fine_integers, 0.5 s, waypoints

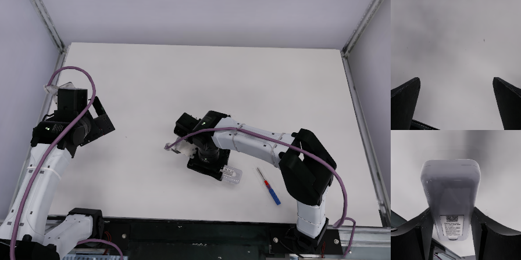R 192 -57 62, 2 -3 -100, 94 -34 3, 46. L 253 318 174, 60 23 -77, 47 -87 11, 92. Camera -163 6 945, 49 1 -87, 2 -100 0
19179,-5727,6237,25368,17809,-8,4601,25341,31816,17431,-27943,-7695,-10396,9200

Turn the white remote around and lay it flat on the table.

18806,-5527,4865,14181,27955,-219,2980,25345,31820,17436,-27941,-7696,-10400,9200
